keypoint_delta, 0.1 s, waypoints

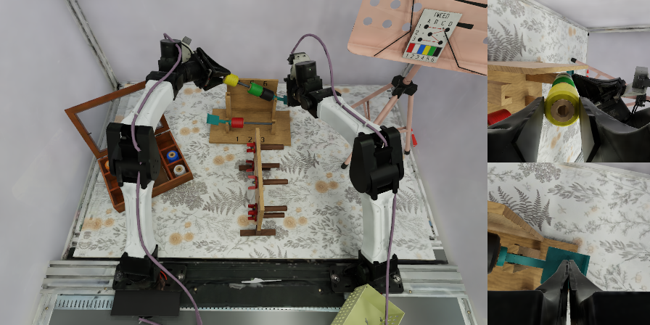R 170 764 704, -15 58 80, 98 -2 20, 0. L -64 679 715, 68 38 62, 46 -89 2, 37. Camera 896, 1 87 50, 100 -1 0

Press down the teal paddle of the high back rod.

R501504497493507493493508494 L506501503494514497509486498
